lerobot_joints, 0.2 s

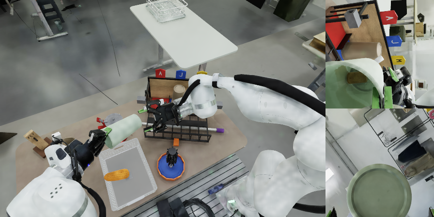R joints 41 -11 -25 -142 100 110 -10, 442 -58 277, 10 99 -3, -54 2 -84, 83. L joints -23 -38 -15 -148 -110 160 24, 415 81 347, 59 -75 -29, 10 -29 95, 5. Camera 21 49 943, 53 -27 -80, -45 -89 0
{"right_j1.pos": 41.3, "right_j2.pos": -11.4, "right_j3.pos": -25.2, "right_j4.pos": -141.6, "right_j5.pos": 99.6, "right_j6.pos": 110.3, "right_j7.pos": -9.8, "right_grip.pos": 100, "left_j1.pos": -23.2, "left_j2.pos": -37.9, "left_j3.pos": -14.8, "left_j4.pos": -148.1, "left_j5.pos": -110.2, "left_j6.pos": 160.1, "left_j7.pos": 23.8, "left_grip.pos": 6}

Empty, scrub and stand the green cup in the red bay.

{"right_j1.pos": 41.8, "right_j2.pos": -10.6, "right_j3.pos": -24.4, "right_j4.pos": -140.8, "right_j5.pos": 101.4, "right_j6.pos": 111.2, "right_j7.pos": -10.0, "right_grip.pos": 100, "left_j1.pos": -23.2, "left_j2.pos": -37.9, "left_j3.pos": -14.8, "left_j4.pos": -148.1, "left_j5.pos": -110.2, "left_j6.pos": 160.1, "left_j7.pos": 23.8, "left_grip.pos": 0}
